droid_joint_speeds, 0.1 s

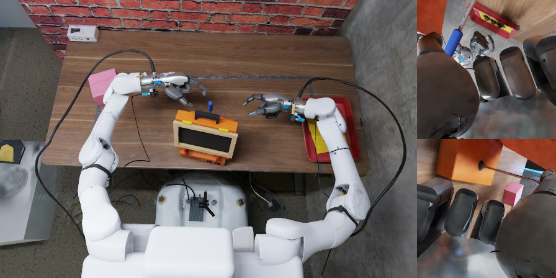R joints -32 -62 -25 -88 36 -13 52, 512 -190 222, -38 89 -25, -75 -14 65, 82, tips -31 -110 250, -30 -208 251, -3 -137 150, 18 -140 143, 34 -152 127. L joints 3 29 54 -42 -32 -49 -50, 540 20 261, -57 -68 -46, 78 -63 -2, 57, tips -52 133 240, -51 199 239, -19 146 142, 0 150 132, 19 159 122. Camera 29 -29 1306, 32 0 -95, 3 -100 1

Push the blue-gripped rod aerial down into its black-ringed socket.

[0.00, 0.00, 0.00, 0.00, 0.00, 0.00, 0.00, 0.10, 0.000, 0.000, 0.000, 0.000, 0.000, 0.000, 0.000, 0.000, 0.000, 0.000, 0.000, 0.000, 0.000, 0.000, 0.000, -0.09, -0.12, -0.04, 0.31, -0.10, -0.12, -0.22, 0.36, 0.000, 0.000, 0.000, 0.000, 0.000, 0.000, 0.000, 0.000, 0.000, 0.000, 0.000, 0.000, 0.000, 0.000, 0.000]
